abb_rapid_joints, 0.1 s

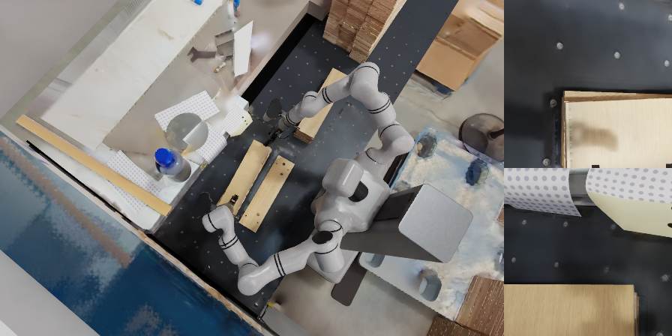R joints -61 -60 -32 -98 -7 -15 185, 395 -72 113, 28 30 -91, 21 -95 -25, 62. L joints -41 -65 97 81 92 99 -213, 353 267 115, 6 -25 -97, 11 -96 25, 62. Camera 210 329 1306, 14 -20 -97, -82 -57 0
T_ROB_R: MoveAbsJ [-61.1,-59.9,-32.3,-98.4,-6.7,-14.5,185.0], vmax, fine, tool0;
T_ROB_R: g_MoveTo 62.0;
T_ROB_L: MoveAbsJ [-41.1,-64.6,97.0,81.5,91.7,99.3,-212.9], vmax, fine, tool0;
T_ROB_L: g_MoveTo 62.0;

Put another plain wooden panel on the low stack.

T_ROB_R: MoveAbsJ [-61.0,-61.8,-31.5,-96.6,-6.2,-15.1,185.6], vmax, fine, tool0;
T_ROB_L: MoveAbsJ [-40.6,-64.0,97.0,79.4,91.8,99.3,-210.7], vmax, fine, tool0;
